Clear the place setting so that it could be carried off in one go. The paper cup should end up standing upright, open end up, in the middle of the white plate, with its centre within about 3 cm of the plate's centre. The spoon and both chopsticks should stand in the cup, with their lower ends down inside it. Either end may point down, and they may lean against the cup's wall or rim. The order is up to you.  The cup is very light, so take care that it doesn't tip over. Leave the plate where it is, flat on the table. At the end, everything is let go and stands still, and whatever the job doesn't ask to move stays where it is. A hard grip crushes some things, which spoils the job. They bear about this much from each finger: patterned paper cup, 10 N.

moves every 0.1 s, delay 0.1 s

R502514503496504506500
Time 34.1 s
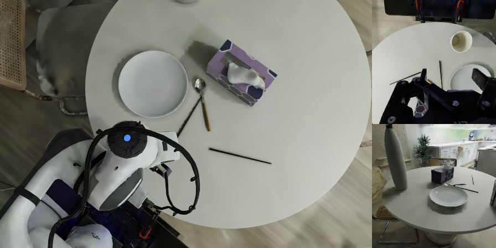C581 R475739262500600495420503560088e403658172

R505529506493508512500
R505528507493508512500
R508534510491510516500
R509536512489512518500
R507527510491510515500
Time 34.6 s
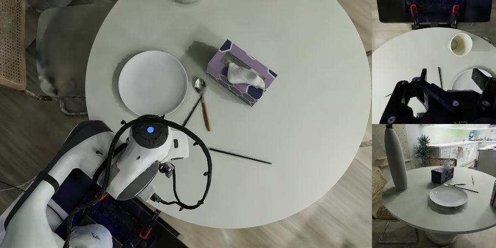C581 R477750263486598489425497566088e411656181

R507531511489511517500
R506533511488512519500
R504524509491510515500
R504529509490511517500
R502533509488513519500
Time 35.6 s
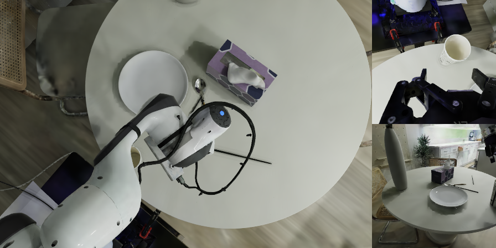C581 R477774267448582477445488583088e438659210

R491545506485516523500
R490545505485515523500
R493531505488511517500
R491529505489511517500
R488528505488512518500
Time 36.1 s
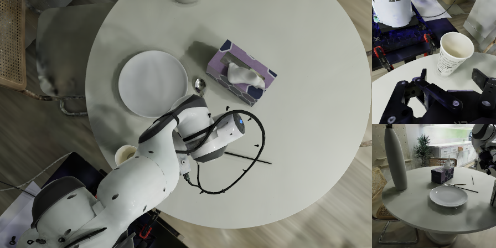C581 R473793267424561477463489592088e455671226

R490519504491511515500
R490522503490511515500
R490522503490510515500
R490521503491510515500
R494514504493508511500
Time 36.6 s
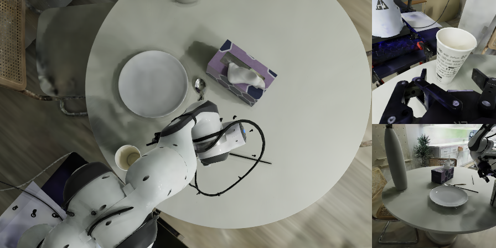C581 R468803267412544481475493597088e464681233

R495512504493507510500
R495508505494506509500
R495506505494506509500
R495505505495506508500
R496505505495505507500
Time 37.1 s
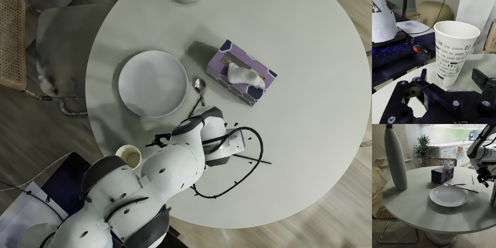C581 R466809266408535484481497598088e470689236

R496504505495505507500
R497503505496505507500
R497502505496505507500
R498501505496505506500
R499498505497504505500
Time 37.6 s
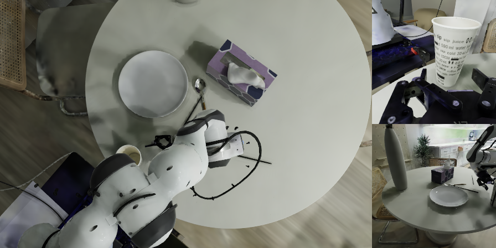C581 R464812266405529486485499599088e473694237

R499496505497503503500
R500494505498502503500
R500493505498502502500
R500493505498502502500
R500493504498502502500
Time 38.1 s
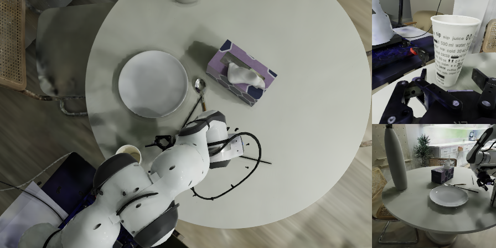C581 R464813267405528487486499599088e474695238

R500494503498502502500
R500497502
hold
hold
hold
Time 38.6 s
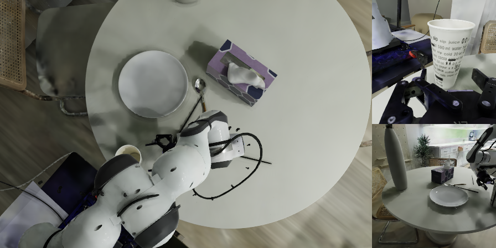C581 R464811267404526488488501599088e474696237

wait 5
R488503499
R478506499
R471509498
R475509497
R477509495
R480507495501500497500
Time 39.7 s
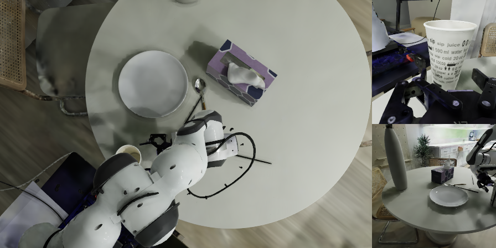C581 R458812268403523488487501599088e474696238

R481506495501500496500
R482504495502500496500
R484503495502500496500
R485502495502500495500
R486501494502500495500
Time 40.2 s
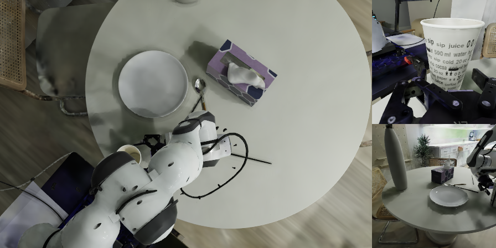C581 R452814268403522488488502599088e473695239

R486501494503500495500
R488501495503500495500
R491501495503500495500
R493501495503499495500
R495501496503499496500
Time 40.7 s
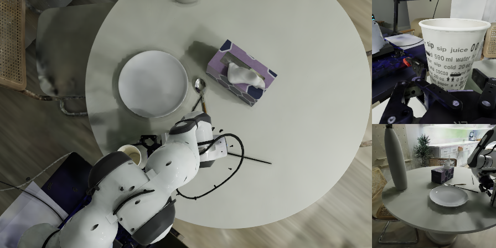C581 R450814267403522488488502599088e472694239

R496501496503499496500
R496501496503499496500
R496500496503499496500
R497499497502500497500
R499499498
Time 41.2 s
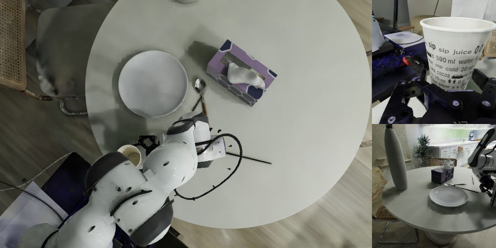C581 R448814267404525488487501599088e470692238

hold
hold
R501502500
R501502500
R500502501
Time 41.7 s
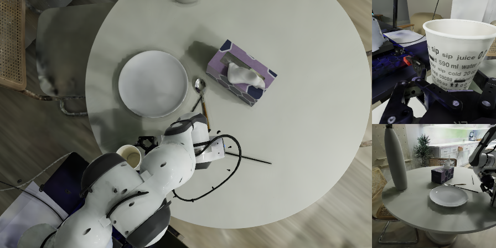C581 R448814266404527488488500599088e469690238

R500502501
R500502501
R500502501
R500502500
R501502500
R501502500
hold
R501501501
R502501501
R502500502
R502500501
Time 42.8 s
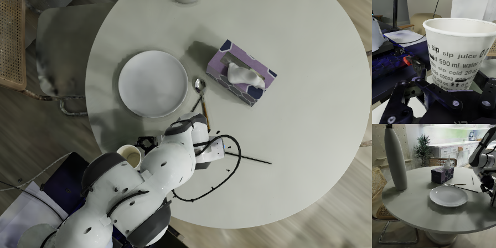C581 R448814266404526488488500599088e469691238

hold
hold
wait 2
R499497500500499501489
R499496500500499501489
R499488498500499501492
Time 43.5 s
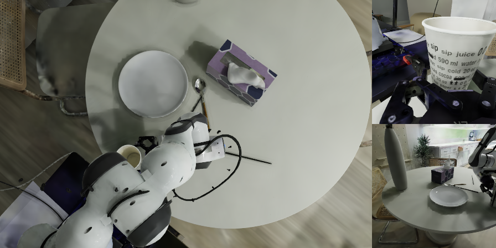C581 R449815266404527488488500599077e469691238

R498481497
R498473496
R498467496
R498461496
R497458494
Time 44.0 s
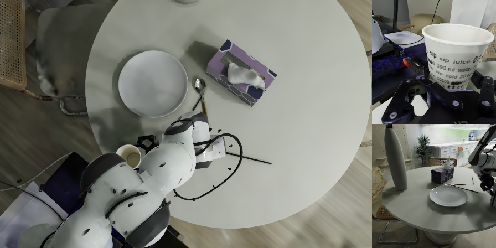C581 R449811267404526488488499599078e469689237

R498449498
R499441503
R498452502497500499500
R497466499497500499500
R495480495497500499500
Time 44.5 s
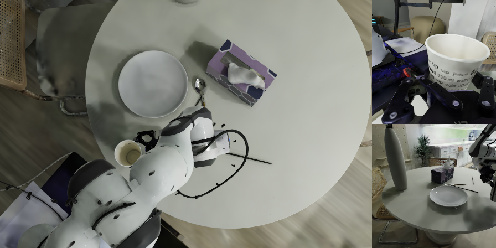C581 R451797270404526488487498599078e465682234

R493488493497500500500
R493492492496500500500
R493492493497500500500
R495492495
R497492497
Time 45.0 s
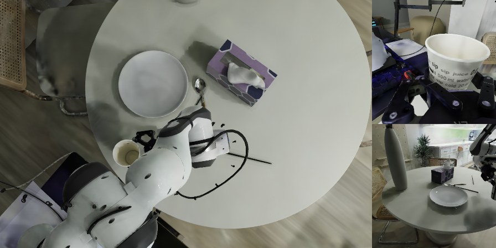C581 R449794269404526489488500599078e463679232

R499494498
R500497499
hold
hold
R500502499
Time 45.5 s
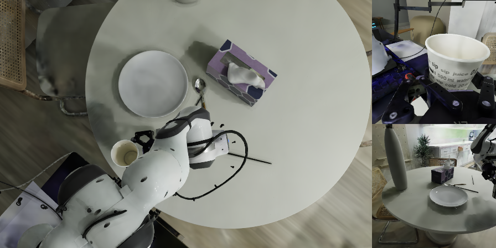C581 R449792268404526489488500599078e462678231

R501502499
R501502500
R501502500
R501502500
R501502501
R501502501
R501502501
R501502501
R501502501
R501502501
R502501501
R502501501
R502501501
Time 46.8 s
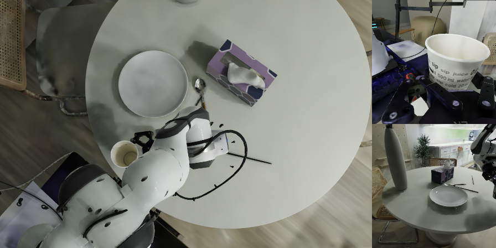C581 R449793268404526488488501599078e462678231

hold
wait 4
R503499515500506500500
R507499530500512500500
R509499541500516501500
R510500549499519500500
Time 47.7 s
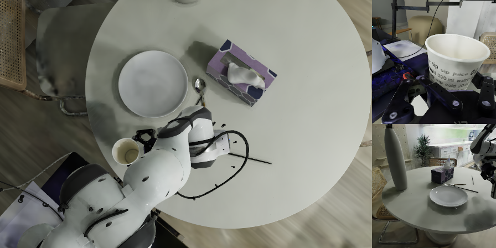C581 R450792273404526494494499600078e463679231

R511501552499521500500
R510502551498520500500
R510502552498520500500
R511502553498521500500
R511502551498520500500
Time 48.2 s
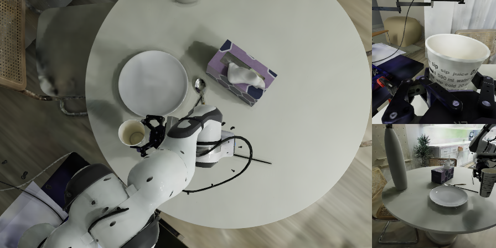C581 R455792290405526516517499599078e464680231

R512501551498521500500
R512501552498521500500
R512501550498521500500
R512501551498521500500
R512501551498521501500
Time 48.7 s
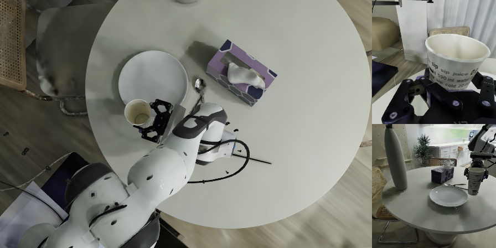C581 R460792307411526538539499592078e464680232

R511501549498520501500
R511502549498521501500
R512502550497521501500
R511502548497521501500
R511503548497521500500
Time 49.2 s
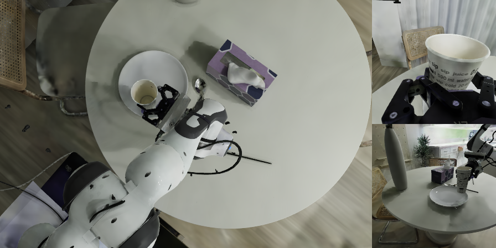C581 R465791325422525558560498580078e463681233

R511504549497521500500
R509505546497520500500
R507514538497517501500
R506522530497514501500
R506527523497511501500
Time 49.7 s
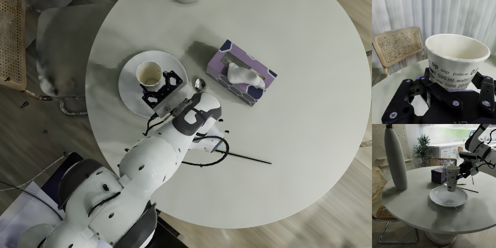C581 R469792340436525573575498566078e462682236

R506525517497508501500
R505524512498506500500
R504522509499504499500
R503520507499504499500
R502518506499503498500
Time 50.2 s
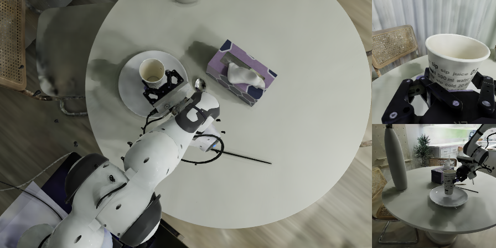C581 R470799343439525575578501563078e464686239

R501517505499503498500
R501516505499503498500
R501516505499503498500
R501515505499503498500
R500512504499503498500
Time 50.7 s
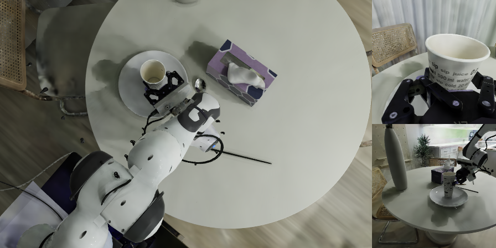C581 R470803343440525576578501562078e465688240

R500509504499503499500
R500507504499503499500
R500506504499502498500
R501506504499502498500
R500506503
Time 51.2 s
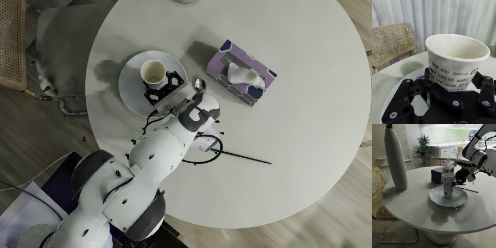C581 R470804344440525576579501562078e466689240

R500505502
R500503500
R501502499
R502500499
hold
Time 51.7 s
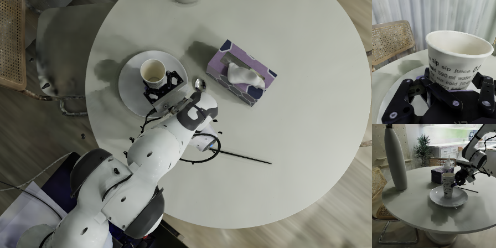C581 R470805344441526577580500561078e465689241

hold
hold
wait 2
R499499499500500501510
R499499499500500501510
R499499499500500501508
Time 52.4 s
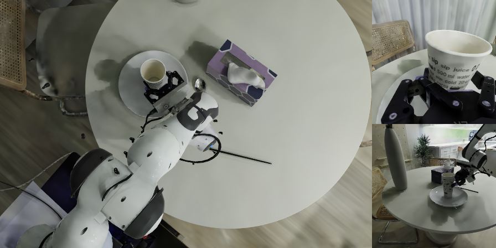C581 R470805344442526577580500561088e465689241

hold
hold
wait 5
R509497488
R518496476
R527494466
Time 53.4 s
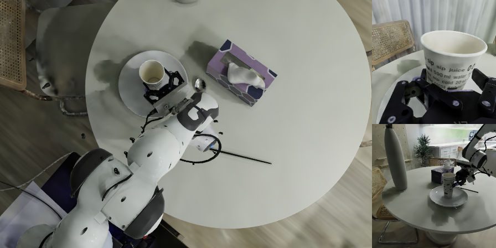C581 R472805343442526577580500560088e466689241

R524493467
R526494465495501497500
R526496464490502495500
R523497466488503494500
R526500467482505491500
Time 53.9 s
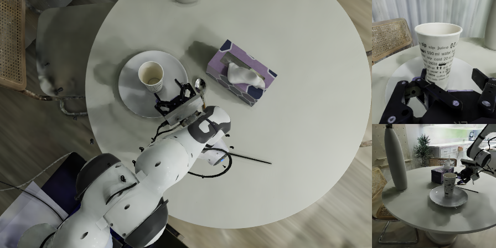C581 R483806332445530578582502557088e467687237

R529504467478507489500
R531507466475508488500
R532508465474509487500
R532508465474509487500
R533509464474509487500
